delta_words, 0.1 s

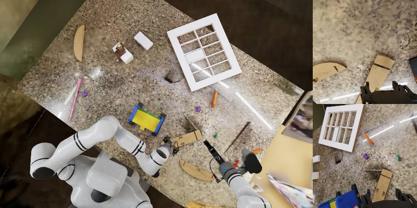R 236 950 -84, -20 87 45, 55 48 -68, 61. L 89 1109 -75, 27 95 12, -63 8 78, 61. Camera 1163, 1 99 11, 100 -1 0

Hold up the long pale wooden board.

R right 0 tipaway 0 open 1 L left 3 near 3 tipaway 1 cw 9 tipleft 2 open 1
